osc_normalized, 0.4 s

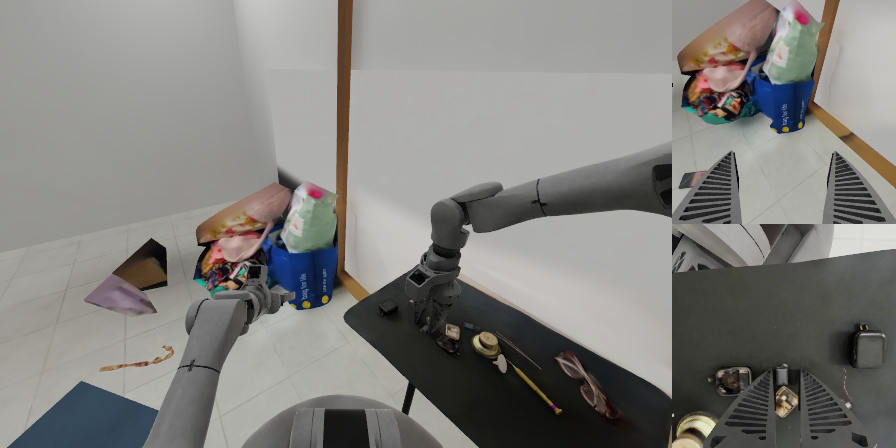R 369 -216 15, 1 1 -100, 82 58 1, 32. L 517 221 -31, 78 -3 -63, -1 -100 4, 119. Base. Camera -126 24 602, 87 0 -50, 0 -100 1

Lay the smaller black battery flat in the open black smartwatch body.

[-0.003, 0.008, 0.002, 0.003, -0.006, 0.002, 0.52, 0.000, 0.000, 0.000, 0.000, 0.000, 0.000, -0.99, 0.000, 0.000, 0.000]
